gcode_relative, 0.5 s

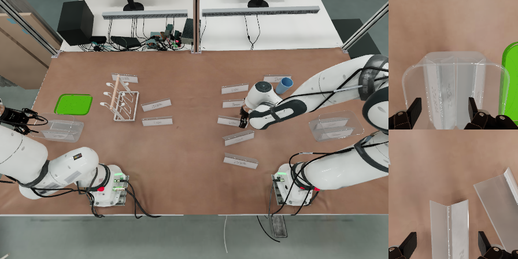R 349 -278 27, -2 0 -100, -98 19 2, 88. L 284 948 115, 0 -20 -98, 99 -12 3, 71. Camera -53 22 936, 35 1 -94, -1 -100 -1

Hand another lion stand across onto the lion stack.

T1 G91 G1 X-0.2 Y1.1 Z-7.5 A0.0 B0.0 C0.0 S88.5
T2 G91 G1 X-0.6 Y-0.2 Z26.4 A-0.1 B-0.2 C0.3 S70.3
